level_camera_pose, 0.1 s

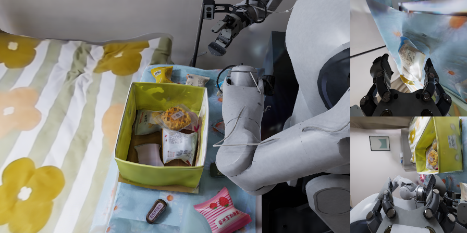R 118 663 846, -71 15 -69, 6 99 15, 93. L 212 858 837, 8 73 68, -9 68 -73, 85. Camera 923, 0 77 63, 100 0 0
R529666462429515431506599515093 L553715459508573568491568427085

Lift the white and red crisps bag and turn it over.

R529666462429515431506599515092 L552709455508573568491569428086
